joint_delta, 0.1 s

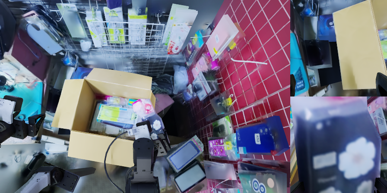R joints 21 68 81 -53 18 -28, 323 -163 343, 79 -3 -61, 39 -75 54, 70. L joints 19 63 101 -82 8 9, 224 280 401, 71 10 -70, 12 -99 -1, 90. Camera 205 -137 963, 37 9 -92, 34 -94 4

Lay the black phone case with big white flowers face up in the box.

R531586641377459427493 L552514581464542518501
